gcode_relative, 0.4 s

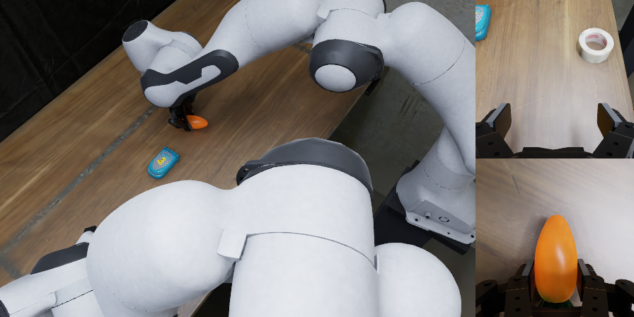R 638 -73 25, -25 -12 -96, -46 89 1, 35. L 437 312 137, 0 -65 -76, -100 -1 0, 76. Camera 110 414 986, 31 -42 -86, -81 -59 0

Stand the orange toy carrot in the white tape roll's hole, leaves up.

T1 G91 G1 X-4.6 Y3.4 Z19.4 A2.7 B-0.2 C1.5 S0.2
T2 G91 G1 X0.1 Y0.3 Z-0.4
